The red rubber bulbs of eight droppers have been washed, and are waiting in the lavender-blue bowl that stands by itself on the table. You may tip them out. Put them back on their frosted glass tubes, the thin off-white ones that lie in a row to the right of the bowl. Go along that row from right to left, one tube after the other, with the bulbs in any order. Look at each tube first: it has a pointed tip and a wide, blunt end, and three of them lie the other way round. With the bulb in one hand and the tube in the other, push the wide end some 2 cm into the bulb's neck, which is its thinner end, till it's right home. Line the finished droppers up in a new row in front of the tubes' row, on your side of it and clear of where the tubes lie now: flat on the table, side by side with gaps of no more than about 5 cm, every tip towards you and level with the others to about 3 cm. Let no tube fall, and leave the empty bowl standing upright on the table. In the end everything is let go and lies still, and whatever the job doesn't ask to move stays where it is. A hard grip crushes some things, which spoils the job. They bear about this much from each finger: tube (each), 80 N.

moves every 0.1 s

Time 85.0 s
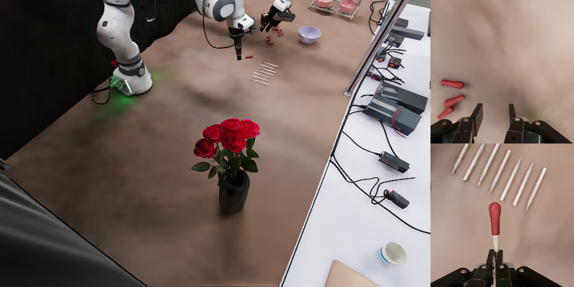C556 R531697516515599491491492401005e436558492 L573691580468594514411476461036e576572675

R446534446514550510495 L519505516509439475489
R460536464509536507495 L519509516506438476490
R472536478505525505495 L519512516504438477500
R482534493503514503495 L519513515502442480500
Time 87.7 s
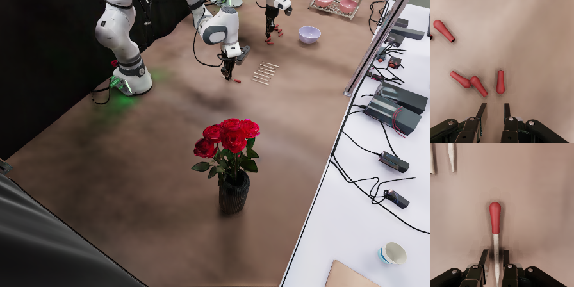C556 R519715504504600498452500412021e442562488 L581701586501600501504501400025e560563676

R502464500 L500502498
R514459498501500501500 L500502498
R525459496 L500502498
R539469494502499503500 L500502498
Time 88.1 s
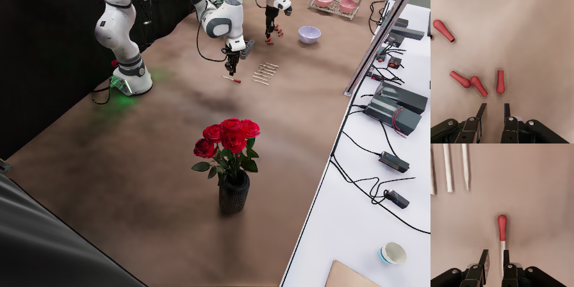C556 R525706503505600496452499413021e440560488 L580702587500600501504501400025e560563676

R549481493503498504500 L500501498
R555492495504497505500 L500500498
R560501498505497505500 L501500498
R558507500506497505500 L501499498
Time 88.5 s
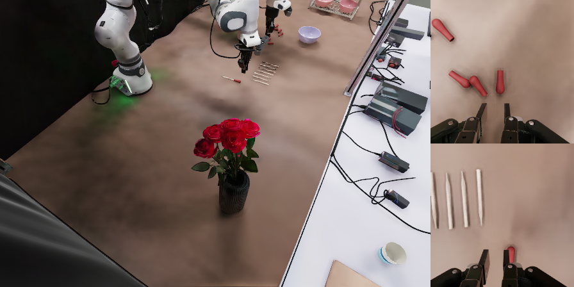C556 R541701500504600495453497412021e445564486 L580702586500600500504500400025e560563676

R556509502506498505500
R540508503506498505500
R526505504506498504500
R512501505505498503500
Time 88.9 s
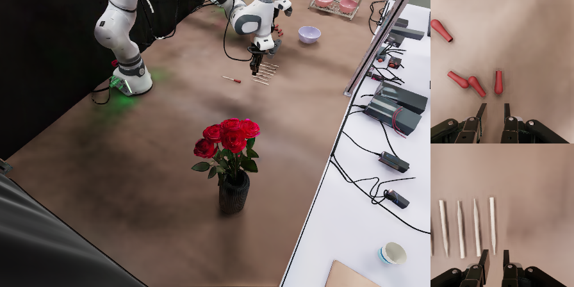C556 R554704499502600496453497412021e454571485 L581702586500600500504500400025e560563676

R503498505505498503500
R498496505505498503500
R497495505505498503500
R497495505505498503500
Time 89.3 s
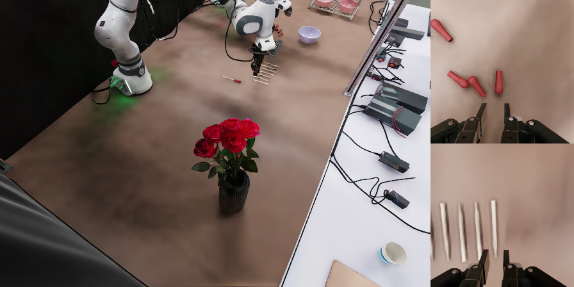C556 R554704499502600496453498412021e455572485 L581702586500600500504500400025e560563676

R497495505505498503500
R498496505504498502500
R498497504503498501500
R498498503
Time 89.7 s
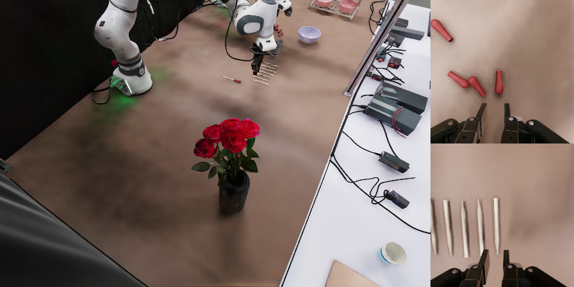C556 R554703500500600500454500411021e455572484 L581702586500600500504500400025e560563676

R498499502
R498499501
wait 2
R502501498 L497501500
R506502496 L495503500
R512507493 L490508500500502500500
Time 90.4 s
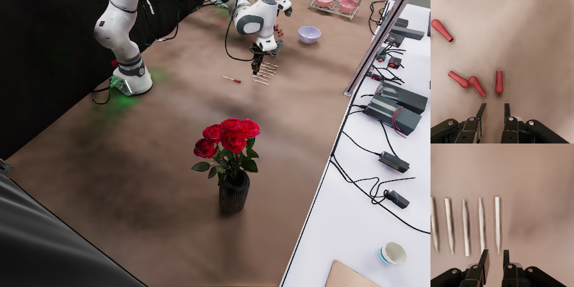C556 R554703500500600500455500411021e456573484 L580702586500600501504501400025e560563676

R518511490 L486512499
R520519490 L485518499500502501500
R521526491 L486522499
R516529493 L491524498
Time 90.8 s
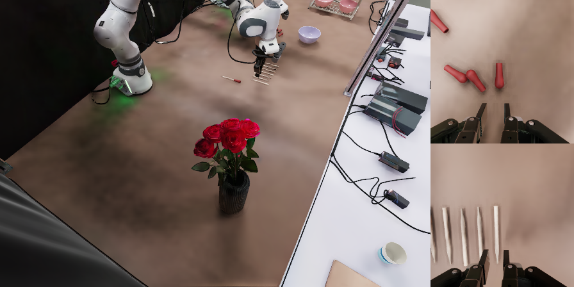C556 R558706498499600501454501411021e458575483 L577706586499600502501502400025e561565674

R513529495 L495525498
R511525497 L498521498
R510521497 L500518498
R510515497498500498500 L500512497
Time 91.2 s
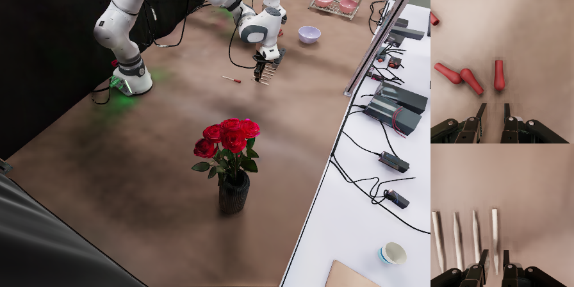C556 R558712498498600502454501411021e461579482 L576713587499600502501502400025e563568671

R510512496497500497500 L501509496
R509510496497500497500 L500506496
R509510496497500497500 L500506496
R508510497497500498500 L500505496
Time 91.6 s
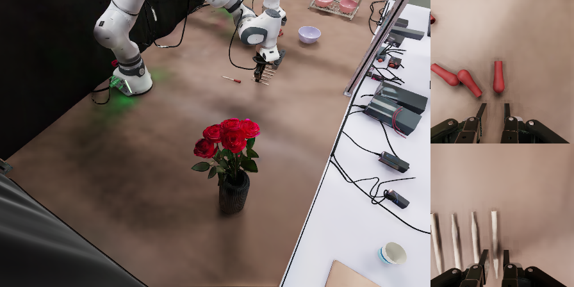C556 R558713498498600503454501411021e462580482 L576714587499600502501502400025e564569670

R508510497497499498500 L500505496
R509509497497499498500 L501504496
R509508497497499497500 L501504497
R509507497497499497500 L505505497
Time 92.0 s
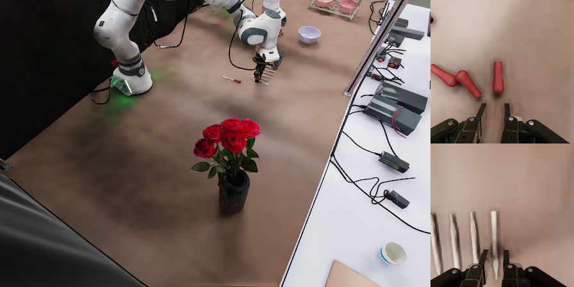C556 R558714498498600503454501411021e462581482 L576715587499600502501502400025e564569669

R509507497497499497500 L509506497
R507507497497499498500 L514505497
R505505497 L517505496
R504503498 L519504496
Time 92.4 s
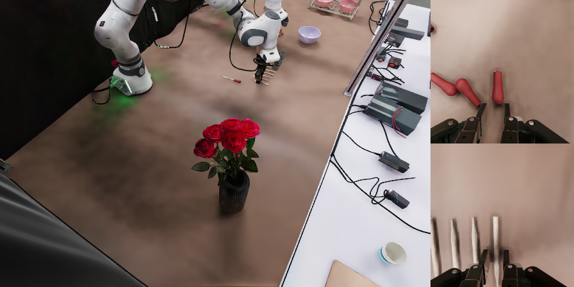C556 R560716497500600501455501411021e463582483 L579716586500600502503502400025e565570669

R502500498 L520504498
R501499498 L518503499
R499498499 L515502500
L510500500
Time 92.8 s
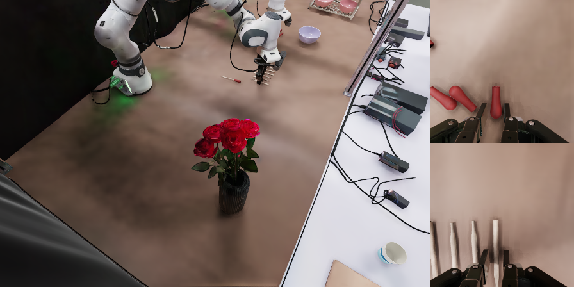C556 R561716497500600500455500411021e464582483 L584716586500600502503502400025e566570669

R498499500 L506499500
R498499500 L503499500
R498499501
R498499501
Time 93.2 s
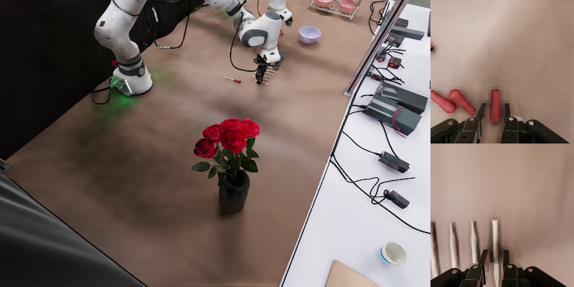C556 R561716497500600500454500411021e464582483 L585715586500600501503501400025e566570669

R498499501
R498499501
R498499501
R498499501
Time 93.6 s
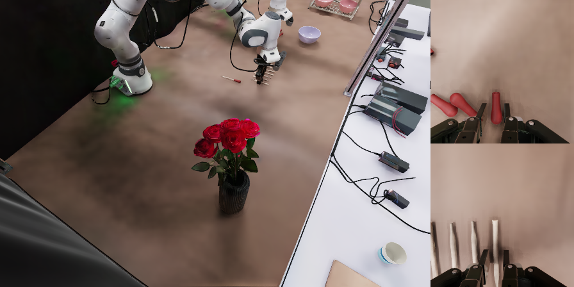C556 R561716497500600500454500411021e464582483 L586715586500600501501501400025e567570669

R498499500 L497500499
R498499500 L496500499
R498499500 L497500499
R498499500 L498500500
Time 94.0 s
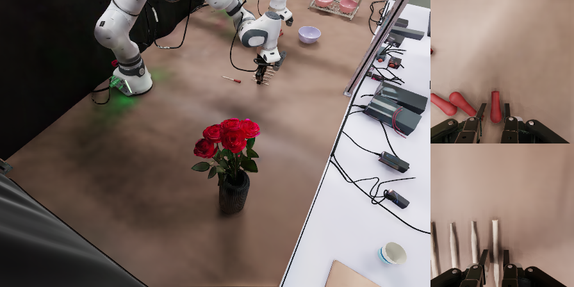C556 R561716497500600500454500411021e464582483 L585715586500600501501501400025e567570670

R498499500
R498499500
R498499500
R498499500
R498499500
R498499500
R498499499
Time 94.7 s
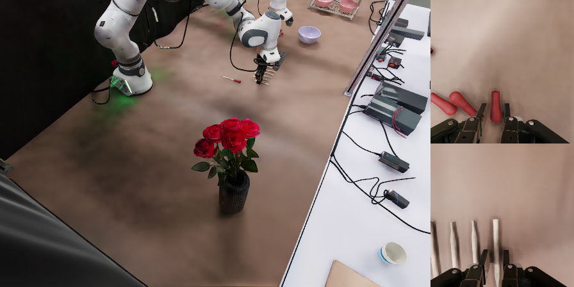C556 R561716497500600500454500411021e464582483 L585715586499600501502501400025e567570670

R499499499
R499498499
hold
hold
hold
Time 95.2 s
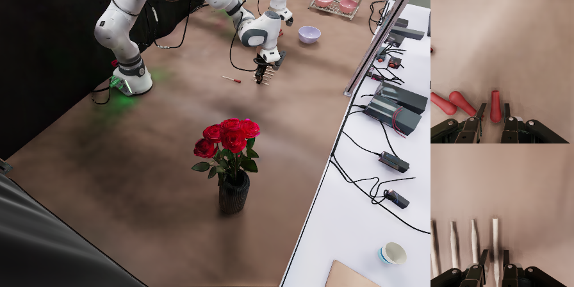C556 R560716497500600500455500411021e463582483 L585715586499600501502501400025e567570670

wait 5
R501502501
R501503501
R501503501
R501503501
R501503501
R501503500
R501503500500500500479 L500499500500501499475
R502503500500500500479 L500499500500501499475
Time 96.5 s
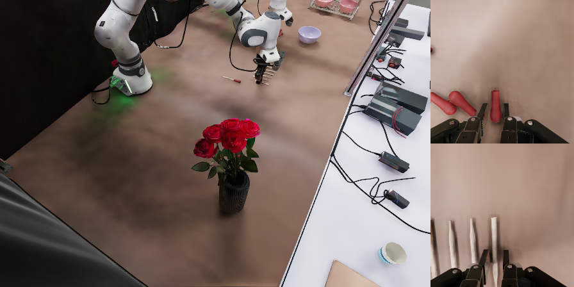C556 R560716497500600500454500411013e463582483 L585715586499600501501501400019e567570670

R502503500500500500480 L500499500500501499478
R502503500500500500495 L500499500500500499487
R502503500500500500495 L500499500500500499488
R502503500500500500495 L500499500500500499488
R502502500
R502502500
R502502500
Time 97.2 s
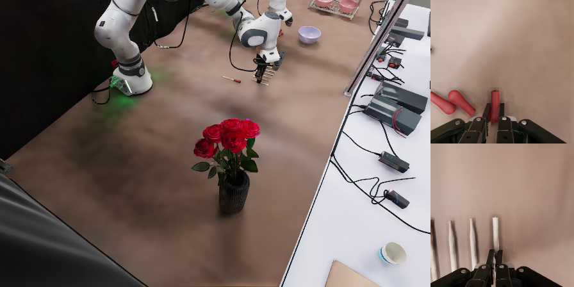C556 R560716497500600500455500411005e463582483 L585716586499600500501500400012e567570670

R502502501
R502497501 L502495501
R502492501 L502490501
R502478501 L502477502500501500490
R502465502 L501466502
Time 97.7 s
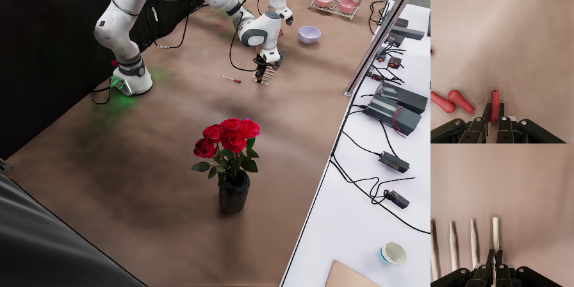C556 R561715497500600500455500411005e463581483 L585713585500600500501500400012e566569671

R500451508498494497495 L498455504502509504490
R496440514496489495495 L494449505503515508490
R490435525492479490495 L492448506504527515490
R483436533488471487495 L491450505504536520490
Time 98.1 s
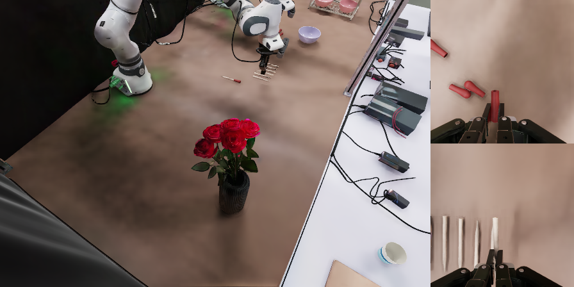C556 R564702502508600496465499406005e459576485 L584699587494600504482502402012e563564677

R477448543483463485495 L490461501500546526490
R474460550480458485495 L488472497497553530490
R473474552476456486495 L486485494492556533490
R476484551474457487495 L484495490489557536490
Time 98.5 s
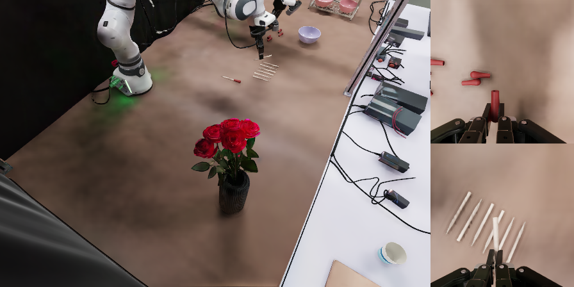C556 R561692519529594482506480402005e450568494 L581689591474596513433492426012e568564680

R479488549474459490495 L483501486484556537490
R481489548474460493495 L483503484481555537490
R484488547475461498495 L484501483476553533490
R486487546476463502495 L485499484473552528490
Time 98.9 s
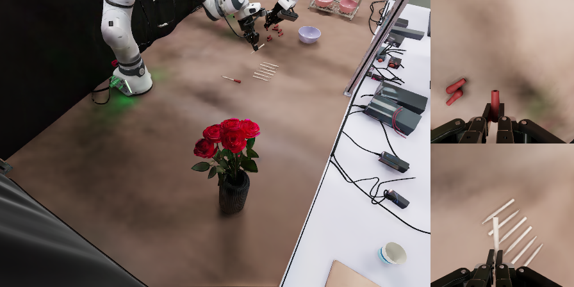C556 R556692537545586475542456421005e448567503 L576691590455587520411459480012e579573678

R490487541477466506495 L484496480473547522490
R494488540479468508495 L484494478474543517490
R501489534483474507495 L484494472479534512490e516522491
R505492529487479506495 L484494467483527509490e512523486
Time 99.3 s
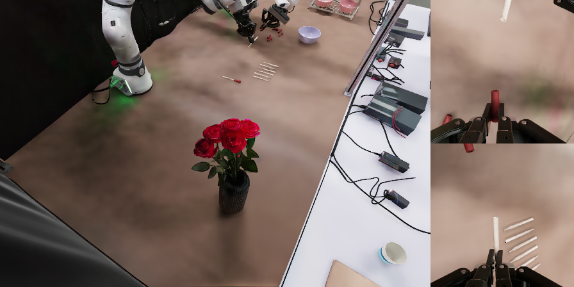C556 R553690550547584474566446447005e447567507 L569691585450584519420446528012e584577677

R508496519491487505495 L487496465489518506490
R509498512494492503495 L488497464493511504490
R508498506496496503495 L493498470496506503490
R505498503497498502495 L498499477498503503490
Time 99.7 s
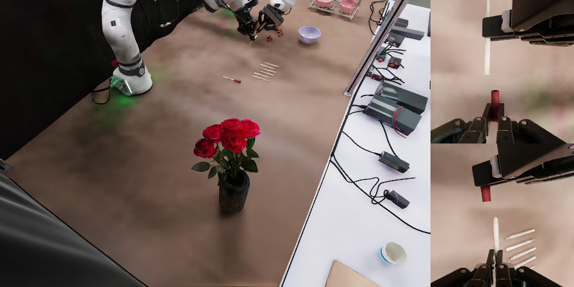C556 R554690554548584474571446455005e448569509 L563690578450585519425447540012e584580673

R503497502497498502495 L505500485499502503490
R502496501497498502495 L508500490499501503490
R501495501497499502495 L510500492
R501495501498499502495 L509500493
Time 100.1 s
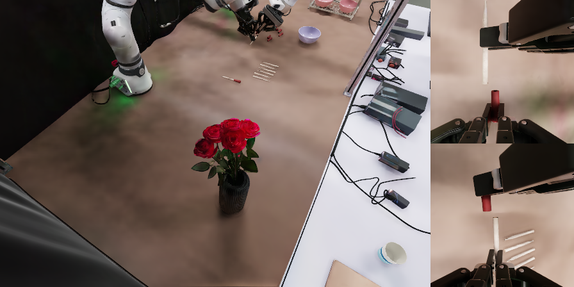C556 R555690555548584473571445457005e449569509 L563690576449584519426447541012e584582672

R501496501 L509500494
R499498501 L509500494
L507499494
L504499495
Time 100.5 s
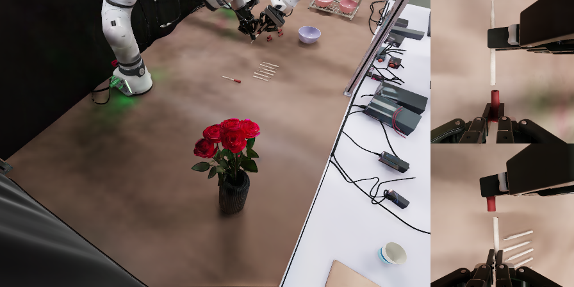C556 R555689555547584473572446458005e449569509 L565690575449584519427446541012e585584671

L500499497
L499499499
L498499501
L499498502
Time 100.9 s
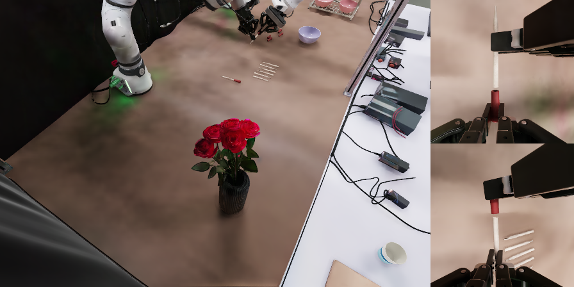C556 R555689555547584473572446457005e449569509 L565690574447583518428445542012e587585671

L499498502
L500499502
L500500502
L501500503
L501500502
L501500502
L501500502
L501500502
L501500502
L501500502
L501500502
L501500502
L500500502
L500500502
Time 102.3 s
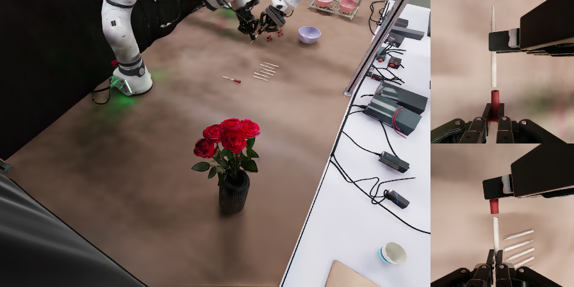C556 R555690555547584473572446457005e449569509 L565690574448583519428445542012e587585671

L500500501
L500500499501500499490
L499500497502501499490
L498501495503501499490
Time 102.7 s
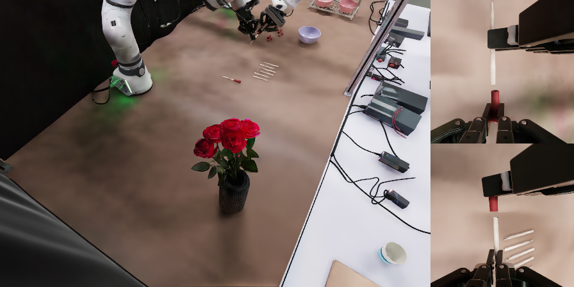C556 R555690555547584473572446457005e449569509 L565690575448583520428445542012e586585671

L498501493503501499490
L499500491
L499500490
L500500490
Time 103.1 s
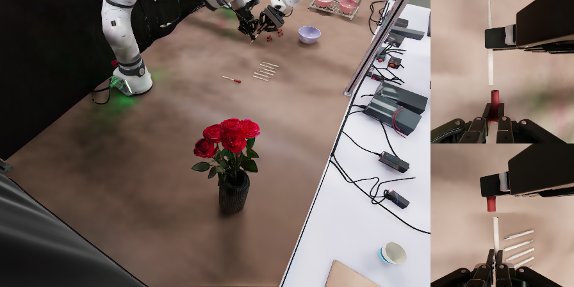C556 R555690555547584473572446457005e449569509 L564690575449584522428445543012e586585670

L500501491
L500501492
L499501492
L498502493
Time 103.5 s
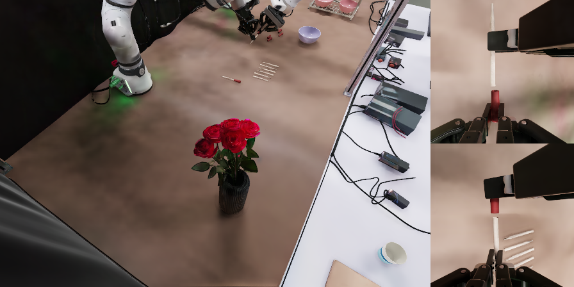C556 R555690555547584473572446457005e449569509 L565689574450584522427446542012e585585669

L498503495
L499503497
L500502499
hold
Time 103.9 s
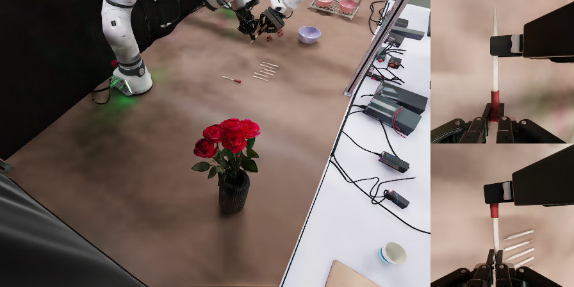C556 R555690555547584473572446457005e449569509 L564690573449583522427445541012e585587668

hold
L500498501
L500498501
L500498501
L500498501
L500498501
L500498501
L500498501
L500498501
L500498501
L500498502
L500498502
L500499502
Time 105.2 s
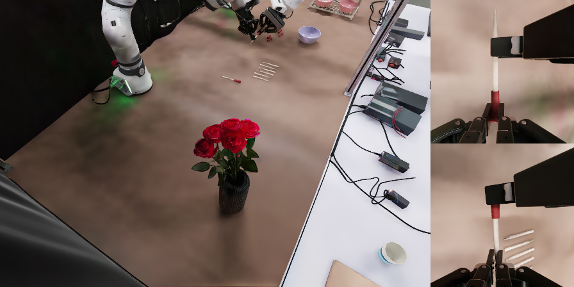C556 R555690555547584473572446457005e448569509 L564690573449583522428445541012e586587668

L500500502
L500500502
hold
L499500501
L498500500
L498501499
L497501498
L496501496
L495501494
L493501491
L491501488
L490501485
L488501481
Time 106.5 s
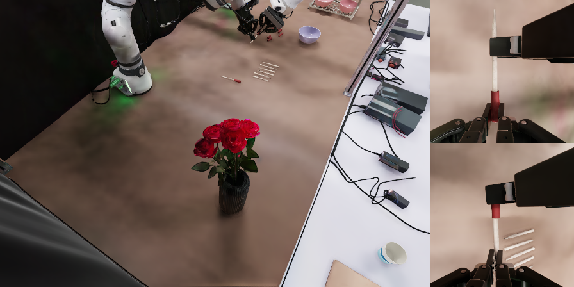C556 R555690555546584473573446457005e448569509 L564690572450584522427445542012e585587668

L487501478
R502500502 L486501475
R503500503 L485502473
R503500504 L484503473
